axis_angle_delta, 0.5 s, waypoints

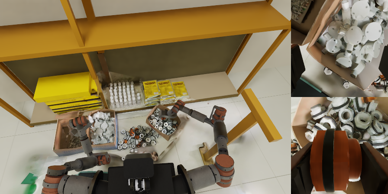R 586 -236 245, 30 19 -94, -7 -97 -22, 36. L 457 442 346, 25 -1 -97, 64 -75 17, 72. Camera -124 -23 1629, 56 -3 -83, -7 -100 -1

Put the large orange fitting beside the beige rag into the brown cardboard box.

right position: 4.3 -2.6 -8.7; rotation: -0.89 -0.44 -0.13 5.1; gripper: 2.4
left position: 0.1 -0.2 0.1; rotation: -0.70 0.58 -0.42 0.1
